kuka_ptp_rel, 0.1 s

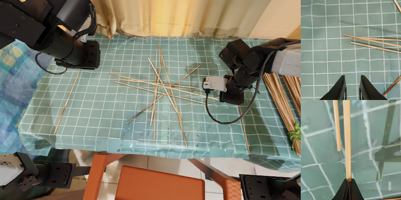R joints 26 107 76 -60 0 -51, 301 -257 50, -1 0 -100, 97 -23 -1, 3. L joints -38 96 97 -69 -16 -34, 326 202 223, 46 0 -89, -3 -100 -1, 17. Camera 52 1 542, 43 5 -90, 6 -100 -3

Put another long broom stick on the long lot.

R: PTP_REL {A1 0.07, A2 0.13, A3 0.00, A4 -0.04, A5 0.00, A6 0.07}
R: GRIP(0.0)
L: GRIP(17.7)
